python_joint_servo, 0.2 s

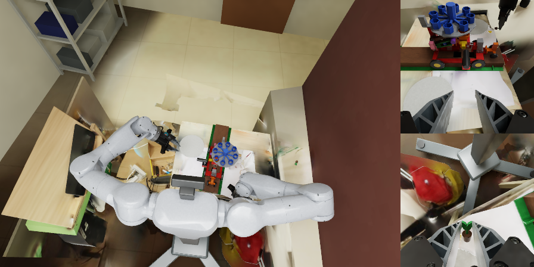R joints 24 -15 -73 -135 -26 7 49, 164 -239 57, -4 6 -100, 55 84 3, 12. L joints 33 -27 -20 -98 -35 14 -64, 369 109 191, -6 -71 -70, -100 9 0, 28. Camera -155 -47 1355, 48 3 -88, 10 -99 2
right.servo_j([0.413, -0.259, -1.274, -2.355, -0.453, 0.114, 0.857])
right.gripper.move(0.012)
left.servo_j([0.576, -0.478, -0.353, -1.718, -0.604, 0.247, -1.109])
left.gripper.move(0.028)

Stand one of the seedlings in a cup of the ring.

right.servo_j([0.520, -0.077, -1.281, -2.366, -0.370, 0.056, 0.942])
right.gripper.move(0.008)
